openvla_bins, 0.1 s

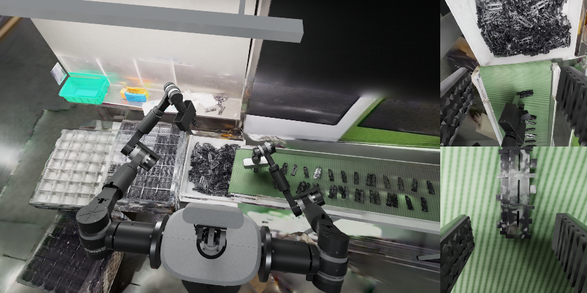R 218 127 1443, 13 33 93, 99 -12 -9, 50. L -147 -97 1278, 27 58 77, 32 -81 49, 55. Camera 1582, 2 -49 -87

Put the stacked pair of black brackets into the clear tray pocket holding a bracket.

128 128 128 128 128 128 156 152 128 109 128 130 132 174
